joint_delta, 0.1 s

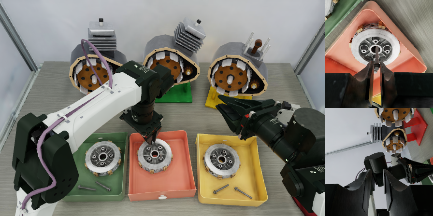R joints 10 65 36 20 -19 100, 353 -151 266, 86 48 -15, -23 11 -97, 18. L joints -36 128 119 -80 -9 -86, 348 44 100, 10 12 -99, 77 -63 0, 10. Camera 4 0 709, 60 1 -80, 2 -100 0

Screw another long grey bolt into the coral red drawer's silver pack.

R500500500500500500501 L494485472520485499490
